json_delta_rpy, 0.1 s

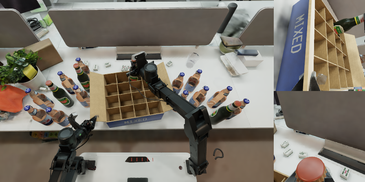R 544 22 255, 85 51 -16, 51 -86 -1, 28. L 235 229 156, 84 -40 -37, 10 -56 82, 4. Camera -8 2 896, 48 0 -87, 0 -100 0

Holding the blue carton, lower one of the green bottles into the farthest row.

{"right": {"position": {"x": 0.1, "y": 0.2, "z": -1.6}, "rotation": {"roll": -0.1, "pitch": 0.2, "yaw": 0.0}, "grip": 0.00}, "left": {"grip": 0.00}}
